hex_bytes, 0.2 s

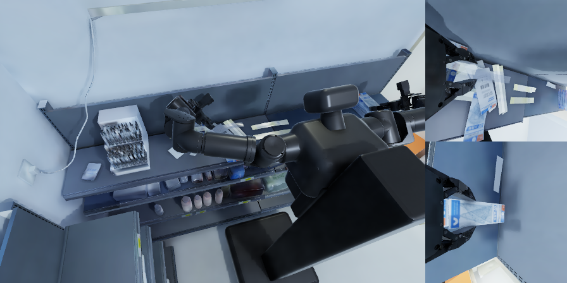R 1013 943 985, -17 74 65, 96 -4 29, 75. L -8 963 859, 50 82 28, 44 3 -90, 47. Camera 1027, 0 80 60, 100 0 0

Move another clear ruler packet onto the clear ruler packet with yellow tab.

7ED7FB82180080080065B7EC7CD8288008008008B8
